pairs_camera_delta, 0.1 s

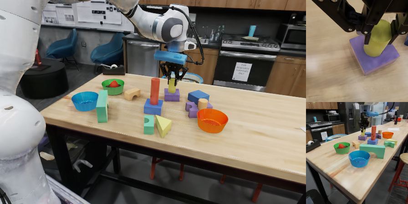R 96 -95 913, -2 83 55, 89 26 -36, 32. Camera 446, 3 -87 -49

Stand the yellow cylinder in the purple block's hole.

position x=+10 y=+9 z=+14 rotation rx=-4.5 ry=+0.4 rz=+0.8 grip=-32
